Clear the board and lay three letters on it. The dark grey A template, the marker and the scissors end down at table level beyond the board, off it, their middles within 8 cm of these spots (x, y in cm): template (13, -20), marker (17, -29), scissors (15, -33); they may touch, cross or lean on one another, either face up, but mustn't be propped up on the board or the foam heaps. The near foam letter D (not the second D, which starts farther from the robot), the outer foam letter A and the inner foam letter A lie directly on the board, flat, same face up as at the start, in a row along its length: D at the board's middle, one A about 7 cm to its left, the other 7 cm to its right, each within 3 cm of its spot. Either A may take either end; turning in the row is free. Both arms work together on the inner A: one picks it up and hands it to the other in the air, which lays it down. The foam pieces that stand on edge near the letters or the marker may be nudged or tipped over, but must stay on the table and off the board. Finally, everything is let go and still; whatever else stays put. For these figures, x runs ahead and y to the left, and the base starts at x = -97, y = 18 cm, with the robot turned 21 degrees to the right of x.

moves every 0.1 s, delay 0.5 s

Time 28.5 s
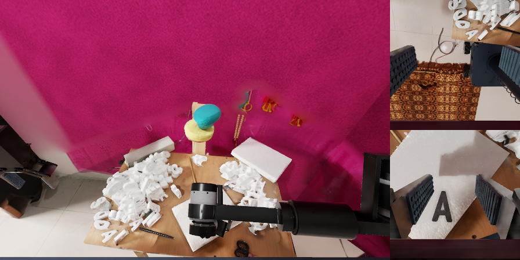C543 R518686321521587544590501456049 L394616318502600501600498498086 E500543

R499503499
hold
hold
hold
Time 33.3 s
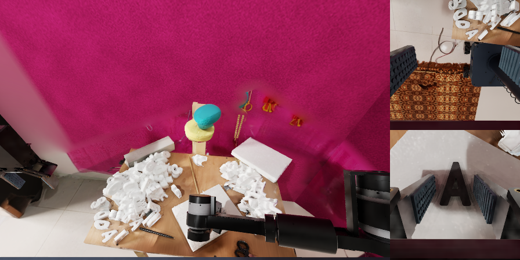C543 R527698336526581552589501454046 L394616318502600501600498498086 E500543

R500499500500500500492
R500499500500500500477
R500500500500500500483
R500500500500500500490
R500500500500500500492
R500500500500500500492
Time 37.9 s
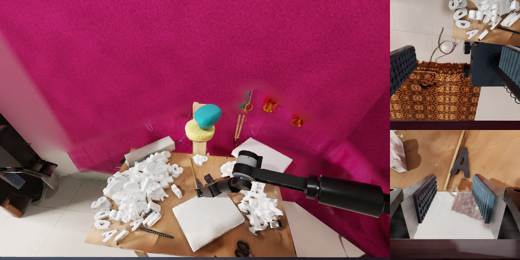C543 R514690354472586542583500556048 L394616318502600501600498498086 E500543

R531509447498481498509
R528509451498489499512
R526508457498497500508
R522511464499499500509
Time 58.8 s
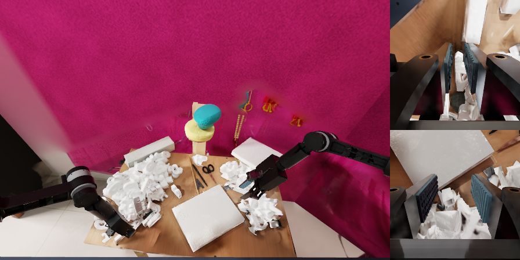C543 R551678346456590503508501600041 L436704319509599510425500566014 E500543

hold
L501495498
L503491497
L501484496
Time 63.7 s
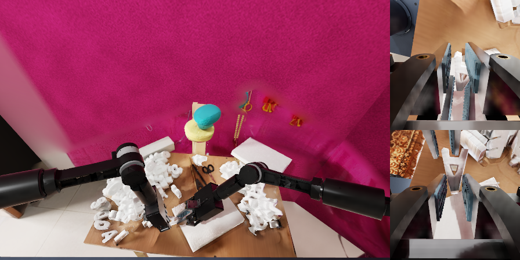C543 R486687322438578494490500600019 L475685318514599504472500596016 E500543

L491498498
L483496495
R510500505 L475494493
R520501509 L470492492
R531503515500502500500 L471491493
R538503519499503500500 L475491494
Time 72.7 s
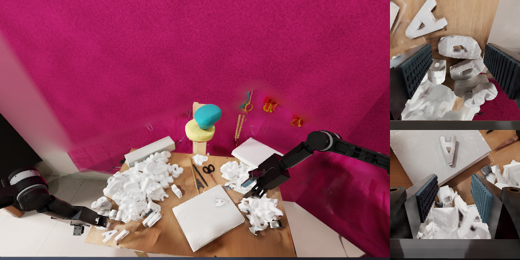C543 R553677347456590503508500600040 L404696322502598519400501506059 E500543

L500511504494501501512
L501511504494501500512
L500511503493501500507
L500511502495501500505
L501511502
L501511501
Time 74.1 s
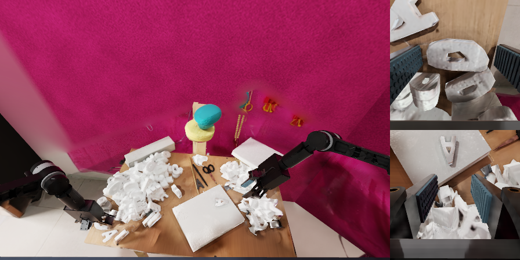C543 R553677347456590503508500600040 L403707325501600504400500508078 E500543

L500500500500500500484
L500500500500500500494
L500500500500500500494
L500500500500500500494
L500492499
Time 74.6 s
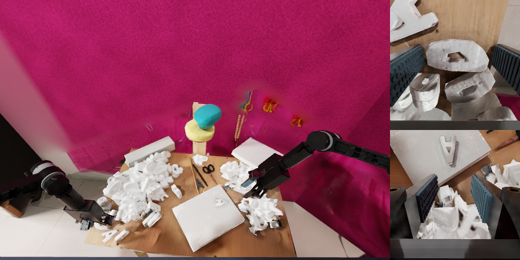C543 R553677347456590503508500600040 L403707325501600504400500509065 E500543

L500484498500500500504
L499480498500500500490
L499478498
L500487499500499500504
L499496500
hold
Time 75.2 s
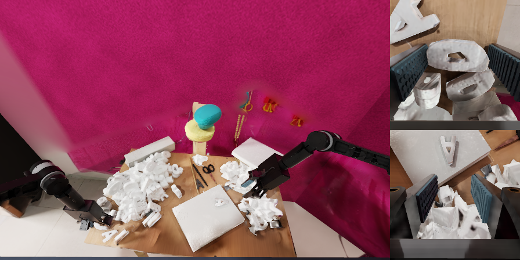C543 R553677347456590503508500600040 L403704324501600504400500509065 E500543

hold
L500500500500500500490
L500500500500500500504
L501489499
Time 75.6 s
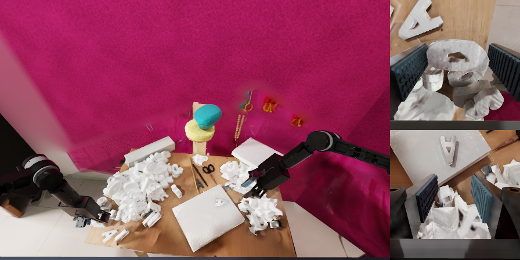C543 R553677347456590503508500600040 L403698324501600505400500509065 E500543

L503478498500501500506
L517476495501503500500
L531478492502504500500
L547487489502507500500
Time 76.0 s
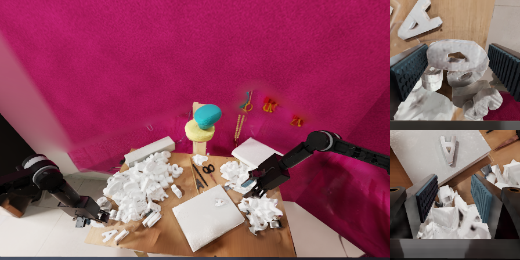C543 R553677347456590503508500600040 L403698324501600505400500509065 E500543

L557497488502509500500
L563502486503511499500
L563503486503511499500
L564503490503511499500
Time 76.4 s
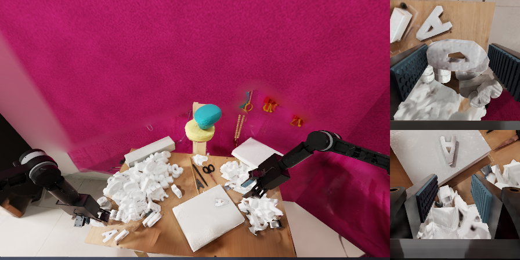C543 R553677347456590503508500600040 L410689321501600505401501511065 E500543

L564503494503511499500
L564503499502511499500
L565503502502511499500
L565503508503511499500
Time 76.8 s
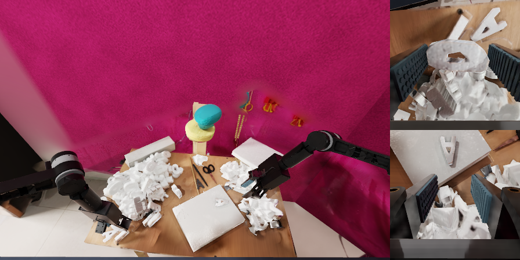C543 R553677347456590503508500600040 L435689315503600509403500525065 E500543

L564503513503511499500
L563503519502511498500
L561503522502510498500
L557502523502509499500
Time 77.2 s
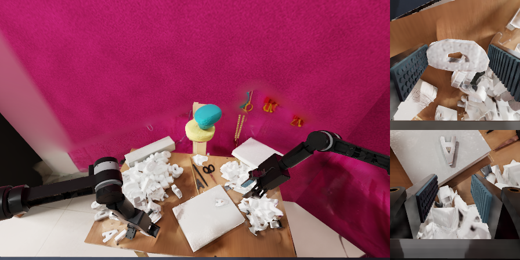C543 R553677347456590503508500600040 L461690315506599512408500540065 E500543

L556502524502510498500
L549502522502507498500
L543503519501504499500
L535507514
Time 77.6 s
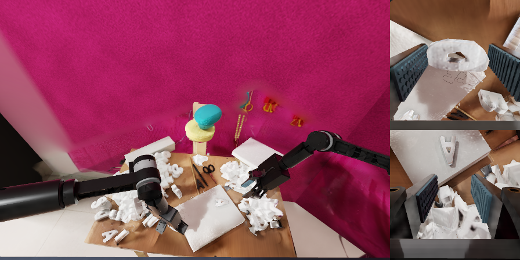C543 R553677347456590503508500600040 L486692322509599514415500553065 E500543

L529509511
L517511507
L508513501
L502508500500501500514
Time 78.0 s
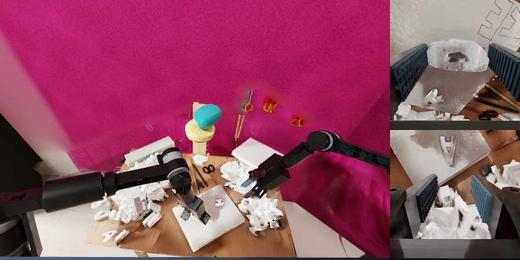C543 R553677347456590503508500600040 L506694332512598516422500562065 E500543

L501501500500501500510
L501500500500500500507
hold
hold
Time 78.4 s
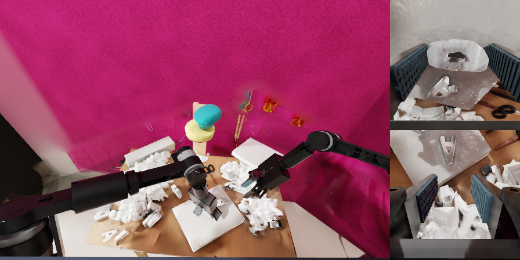C543 R553677347456590503508500600040 L514698335513598516422500562065 E500543

hold
hold
L495490497
L489481495
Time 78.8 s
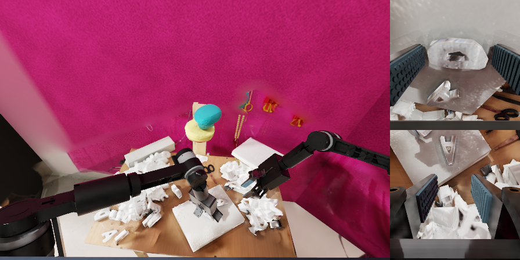C543 R553677347456590503508500600040 L515699335513598515422500563073 E500543

L472481496501501500500
L460484496501502500500
L446489497501505500495
L439491497501507500495
L434493497500507500495
L435493496500508499500
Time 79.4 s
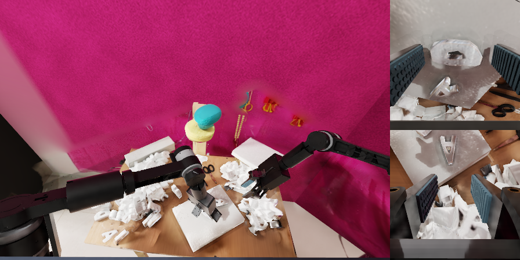C543 R553677347456590503508500600040 L512694333514598516423501564073 E500543

L434493496501508499493
L434493496501507499495
L434494494501507499491
L435496493501507500500
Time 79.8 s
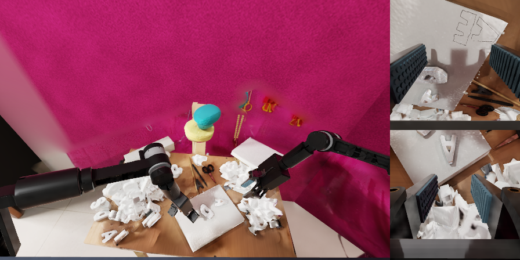C543 R553677347456590503508500600040 L486688331515598515430500571068 E500543

L435499490500507500495
L436501487500507499500
L437506483500506499493
L438511480500505499495
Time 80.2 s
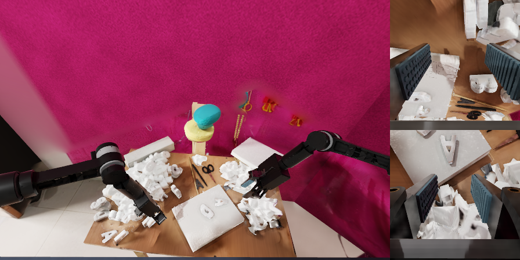C543 R553677347456590503508500600040 L460685329519597514440500580061 E500543

L446515478500503499493
L453518476
L463520479
L470521483
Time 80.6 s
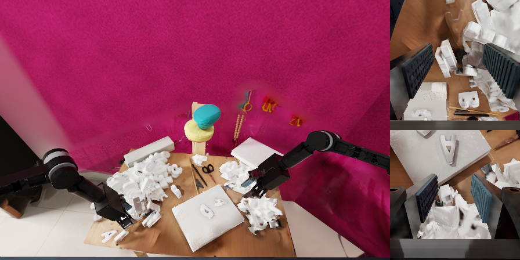C543 R553677347456590503508500600040 L433686324522597513451500587055 E500543

L484521491
L495521498
L500513499
L501504499
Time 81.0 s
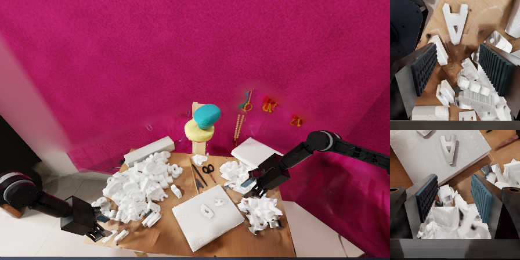C543 R553677347456590503508500600040 L413693315523596512454500589048 E500543

hold
hold
hold
L502504501
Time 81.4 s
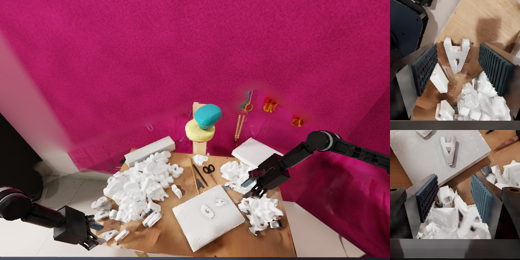C543 R553677347456590503508500600040 L410700313524596512453500588048 E500543

L503509502500501501500
L504510502
L504509501
L502505500500500500476
L501501500500500499476
L500500500500500500485
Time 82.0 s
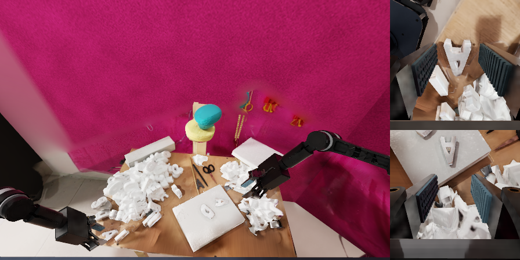C543 R553677347456590503508500600040 L411702313523597512454500589048 E500543

L500500500500500500492
L501500500500500500491
L501500500500500500491
L500493500
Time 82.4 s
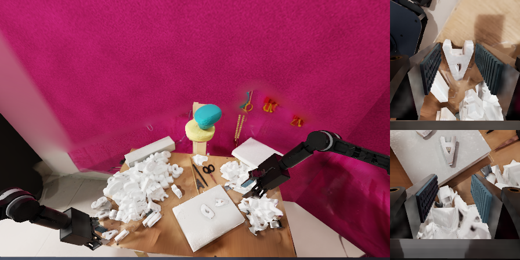C543 R553677347456590503508500600040 L412704314523596512455500589033 E500543

L500485500
L499480501
L499477500
L499486501
L499496501
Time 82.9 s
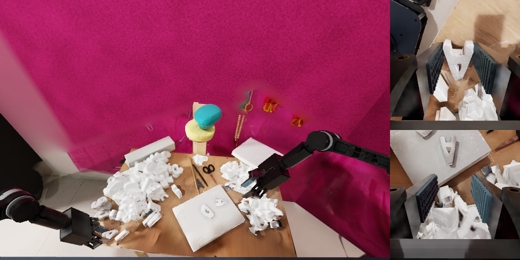C543 R553677347456590503508500600040 L412703313523597512455500589033 E500543

L500500500
hold
L502490500500501500506
L503479500
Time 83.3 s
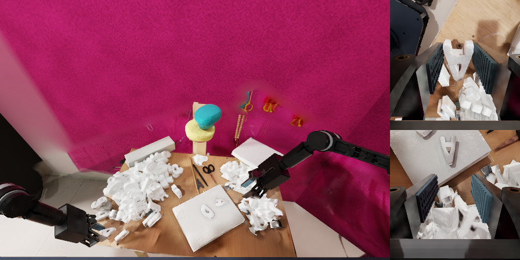C543 R553677347456590503508500600040 L412696313523597512454500589033 E500543

L516476500500504500500
L529478499500508500500
L546488500500511500500
L556498500500512500500
L562502499500513500500
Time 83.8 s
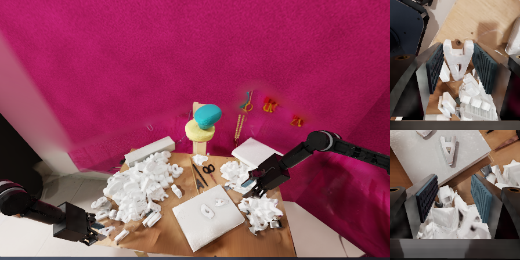C543 R553677347456590503508500600040 L412692313523597512455500589033 E500543

L562504499500513500500
L563505501500509499500
L563504502500504499500
L563504504
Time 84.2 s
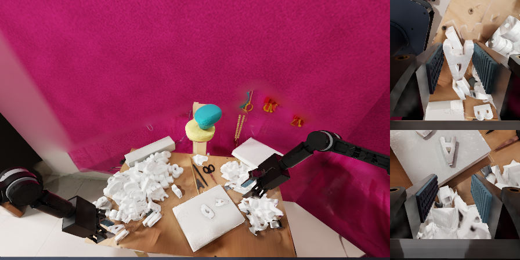C543 R553677347456590503508500600040 L430686313525597508469500595033 E500543

L563504507
L559504513
L555504517
L546505519
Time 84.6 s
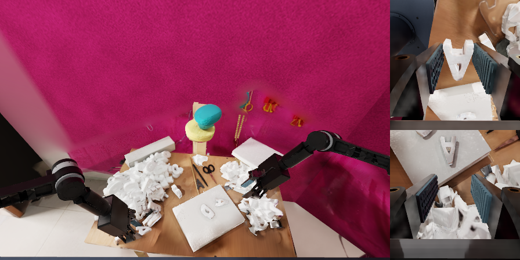C543 R553677347456590503508500600040 L455688313526597505480501598033 E500543

L539505519
L530508514
L525511511
L516511507
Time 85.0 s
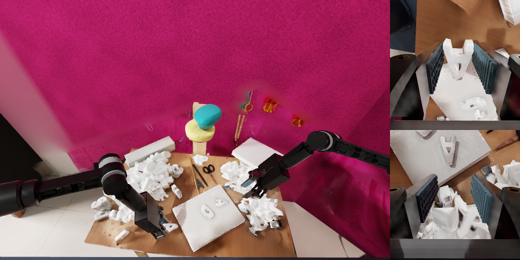C543 R553677347456590503508500600040 L479690318526597504481501598033 E500543

L510511502
L504507500500501500514
L501502500500501500510
L501500500500500500507
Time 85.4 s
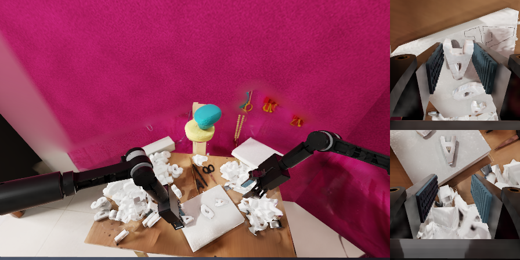C543 R553677347456590503508500600040 L492694325525597505480500598033 E500543

hold
hold
hold
hold
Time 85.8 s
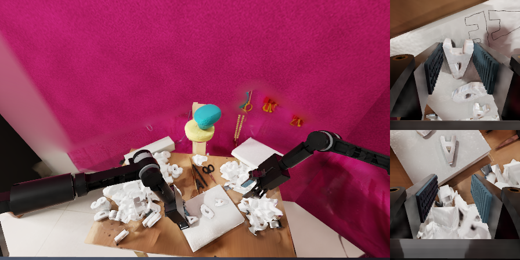C543 R553677347456590503508500600040 L494697326526597504481501598042 E500543

L498490500
L496480500
L491472499
L486469498
L481468497
L478469497
L479475497
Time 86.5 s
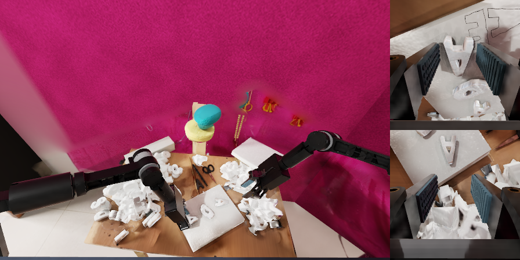C543 R553677347456590503508500600040 L494693325526596505482500598042 E500543

L481479497
L489489499
L497497501
hold
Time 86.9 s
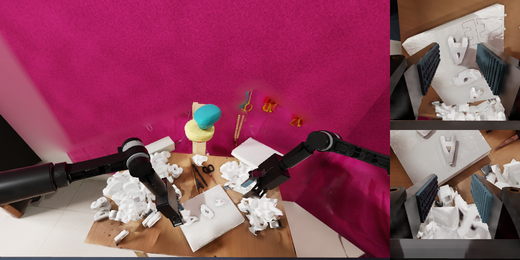C543 R553677347456590503508500600040 L487679324526596504482500598042 E500543

hold
hold
hold
hold
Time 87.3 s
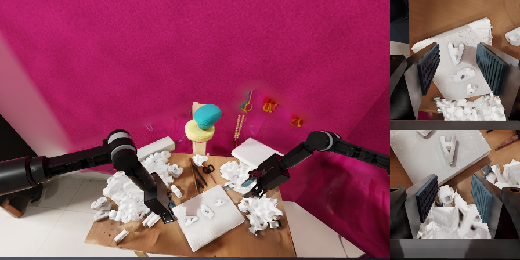C543 R553677347456590503508500600040 L482674324526596505482500598042 E500543

hold
hold
hold
hold
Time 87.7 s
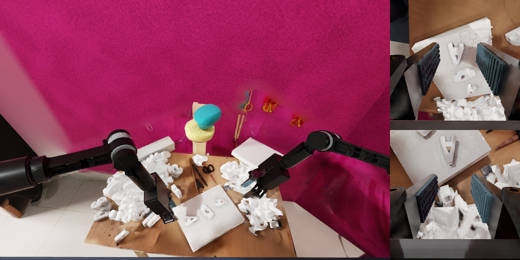C543 R553677347456590503508500600040 L482674324526596505482500598042 E500543

hold
hold
hold
hold
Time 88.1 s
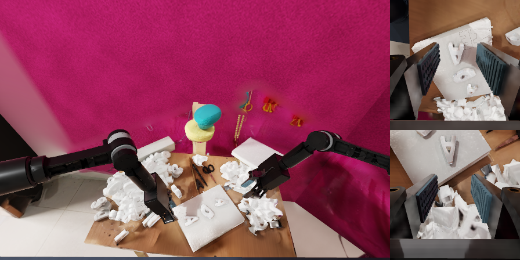C543 R553677347456590503508500600040 L482674324526596505482500598042 E500543

hold
hold
hold
hold
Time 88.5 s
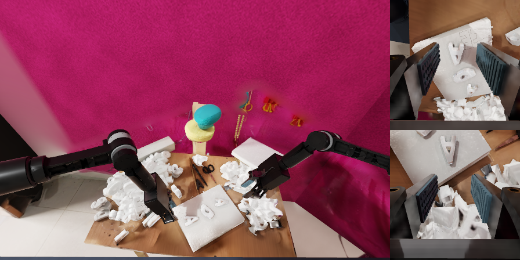C543 R553677347456590503508500600040 L482674324526596505482500598042 E500543

done
